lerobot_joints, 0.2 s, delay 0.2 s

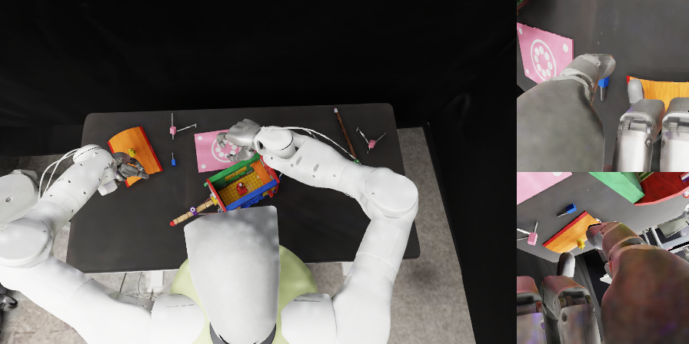R joints 91 -29 -13 86 -85 5 -2, 492 54 195, -3 43 -90, -87 -45 -19, 25, tips -41 -76 199, -37 -106 197, -20 -74 103, 1 -77 96, 20 -84 87. L joints 103 -61 -39 78 -31 24 -26, 454 335 90, -27 -56 -78, 56 57 -60, 24, tips -44 76 198, -42 107 198, -20 74 102, 0 76 96, 18 82 86. Camera 58 -20 1217, 33 -2 -94, -3 -100 1
{"right_j1.pos": 90.5, "right_j2.pos": -29.0, "right_j3.pos": -12.8, "right_j4.pos": 85.7, "right_j5.pos": -85.0, "right_j6.pos": 4.6, "right_j7.pos": -2.2, "right_grip.pos": 26, "right_thumb_x.pos": -40.7, "right_thumb_y.pos": -75.9, "right_thumb_z.pos": 198.9, "right_index_x.pos": -37.1, "right_index_y.pos": -105.9, "right_index_z.pos": 196.9, "right_middle_x.pos": -19.8, "right_middle_y.pos": -74.3, "right_middle_z.pos": 102.7, "right_ring_x.pos": 0.9, "right_ring_y.pos": -77.1, "right_ring_z.pos": 96.3, "right_little_x.pos": 20.2, "right_little_y.pos": -84.1, "right_little_z.pos": 86.8, "left_j1.pos": 102.7, "left_j2.pos": -60.9, "left_j3.pos": -39.2, "left_j4.pos": 77.6, "left_j5.pos": -30.7, "left_j6.pos": 24.4, "left_j7.pos": -26.2, "left_grip.pos": 25, "left_thumb_x.pos": -44.3, "left_thumb_y.pos": 76.2, "left_thumb_z.pos": 198.1, "left_index_x.pos": -41.6, "left_index_y.pos": 107.4, "left_index_z.pos": 197.5, "left_middle_x.pos": -19.7, "left_middle_y.pos": 73.8, "left_middle_z.pos": 101.6, "left_ring_x.pos": 0.2, "left_ring_y.pos": 75.7, "left_ring_z.pos": 96.3, "left_little_x.pos": 17.6, "left_little_y.pos": 81.8, "left_little_z.pos": 86.1}

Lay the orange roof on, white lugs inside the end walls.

{"right_j1.pos": 89.5, "right_j2.pos": -30.8, "right_j3.pos": -12.2, "right_j4.pos": 85.7, "right_j5.pos": -82.9, "right_j6.pos": 3.9, "right_j7.pos": -5.9, "right_grip.pos": 28, "right_thumb_x.pos": -40.4, "right_thumb_y.pos": -76.6, "right_thumb_z.pos": 198.5, "right_index_x.pos": -36.9, "right_index_y.pos": -105.3, "right_index_z.pos": 196.6, "right_middle_x.pos": -19.7, "right_middle_y.pos": -74.1, "right_middle_z.pos": 102.8, "right_ring_x.pos": 0.9, "right_ring_y.pos": -77.1, "right_ring_z.pos": 96.3, "right_little_x.pos": 20.2, "right_little_y.pos": -84.1, "right_little_z.pos": 86.8, "left_j1.pos": 103.1, "left_j2.pos": -58.9, "left_j3.pos": -39.7, "left_j4.pos": 76.0, "left_j5.pos": -35.7, "left_j6.pos": 23.5, "left_j7.pos": -25.1, "left_grip.pos": 28, "left_thumb_x.pos": -44.3, "left_thumb_y.pos": 76.2, "left_thumb_z.pos": 198.1, "left_index_x.pos": -41.6, "left_index_y.pos": 107.3, "left_index_z.pos": 197.5, "left_middle_x.pos": -19.6, "left_middle_y.pos": 73.7, "left_middle_z.pos": 101.6, "left_ring_x.pos": 0.2, "left_ring_y.pos": 75.7, "left_ring_z.pos": 96.3, "left_little_x.pos": 17.6, "left_little_y.pos": 81.8, "left_little_z.pos": 86.1}
